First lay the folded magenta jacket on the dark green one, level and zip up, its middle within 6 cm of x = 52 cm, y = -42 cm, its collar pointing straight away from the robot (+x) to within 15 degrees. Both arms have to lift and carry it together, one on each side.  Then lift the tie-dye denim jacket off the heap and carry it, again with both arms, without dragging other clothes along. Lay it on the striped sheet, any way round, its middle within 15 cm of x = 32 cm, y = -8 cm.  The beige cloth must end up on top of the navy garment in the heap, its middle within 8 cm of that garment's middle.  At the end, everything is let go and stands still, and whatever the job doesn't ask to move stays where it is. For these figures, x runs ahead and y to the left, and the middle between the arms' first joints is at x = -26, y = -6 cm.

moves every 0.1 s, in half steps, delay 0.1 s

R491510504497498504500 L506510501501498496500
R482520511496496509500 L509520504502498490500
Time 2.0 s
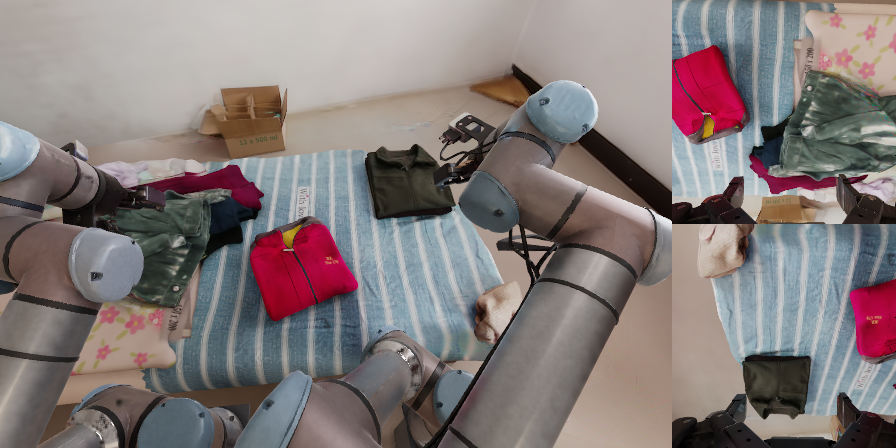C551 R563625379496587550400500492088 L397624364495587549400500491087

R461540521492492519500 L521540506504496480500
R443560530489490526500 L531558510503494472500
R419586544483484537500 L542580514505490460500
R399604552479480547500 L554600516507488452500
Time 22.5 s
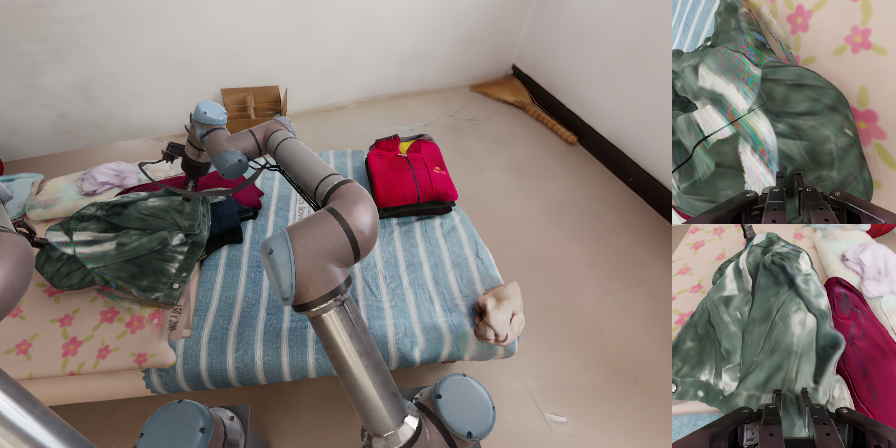C551 R381678427451587495492501600021 L281691394539587530433550445011

R546292482 L544300482
R567286478 L565294482
R612316476 L607322482502502500490
R650346473502502502490 L644352482
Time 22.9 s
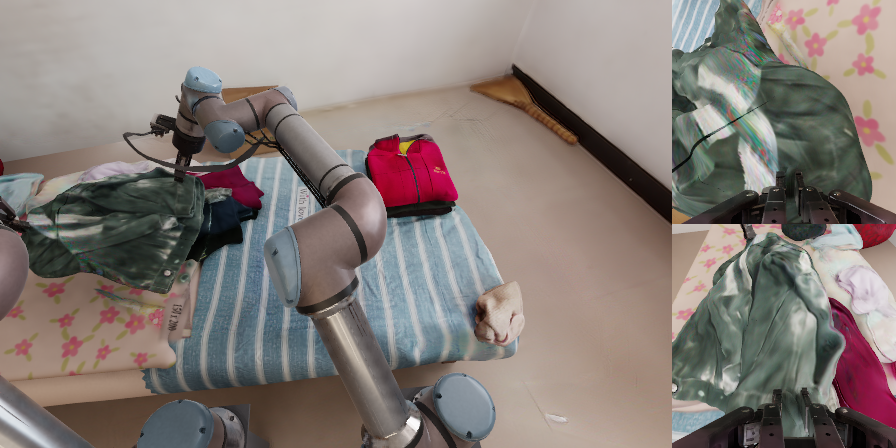C551 R386656425451587495492501600020 L285668392539587530433550445011

R684392474502504502490 L678398485502504500490
R707432472 L700440487
R719460472500506500490 L714466489500506500490
R725478473502506500490 L720484490500506500490
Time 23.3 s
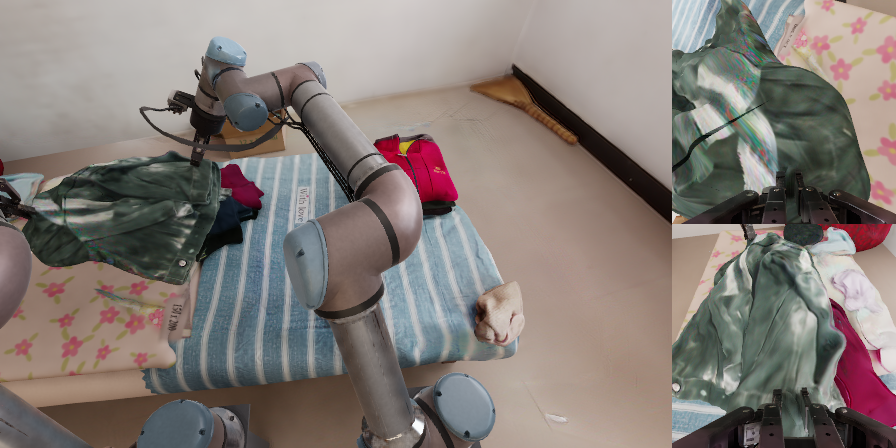C551 R406641422450587496493501600020 L304654390540587530432550446011

R729488474502506500490 L723494493500506500490
R731494474502506500490 L723500495502506500490
R730498476502508500490 L724504497502506500490
R730502476500508500490 L724508501502508500490
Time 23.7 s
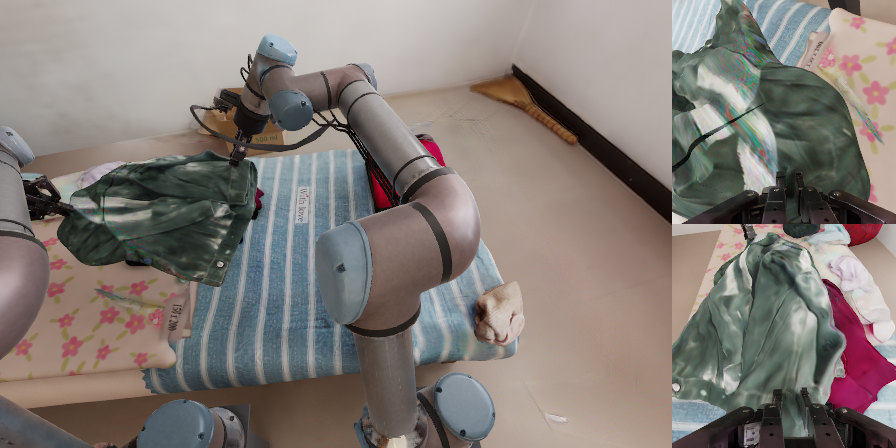C551 R433640420450587497495500600020 L331653390540587529431550448011

R730506478500508500490 L723512505502508500490
R730510480500508500490 L722516509500508500490
R729514482500510500490 L721518513500510500490
R729516484502510500490 L721522517500510500490
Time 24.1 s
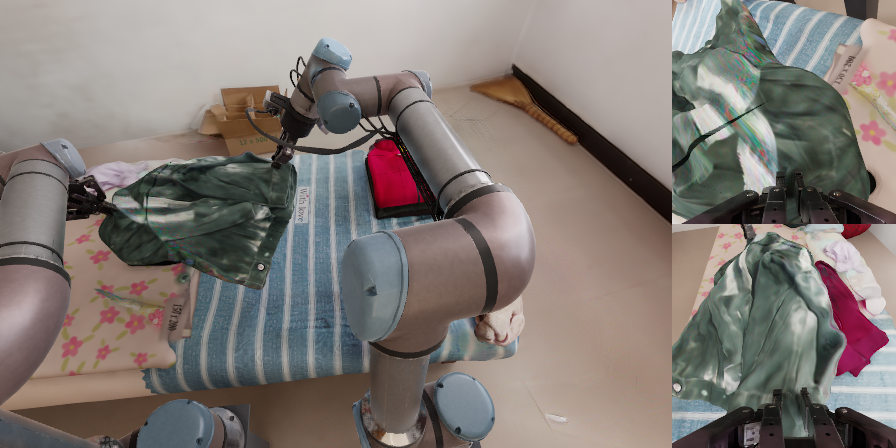C551 R460641417450587499498501600020 L357654391541587528429550450011

R729520484502510500490 L722524521500510500490
R729522486502512500490 L721526523500510500490
R728524488502512500490 L721528525500510500490
R728526488500512500490 L721530527502512500490
